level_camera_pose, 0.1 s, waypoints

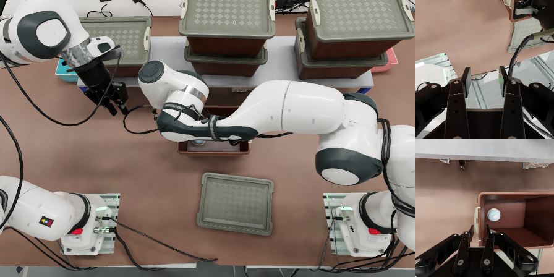R -135 870 354, 5 100 2, 100 -5 -2, 36. L -295 698 331, 26 85 -45, 94 -34 -9, 40. Camera 1036, -2 95 32, 100 3 0
R466717338505600502600495498036 L426674333526585455594466491040

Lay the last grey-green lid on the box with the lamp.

R481715326505600500600495498036 L440686321526588461595469493035
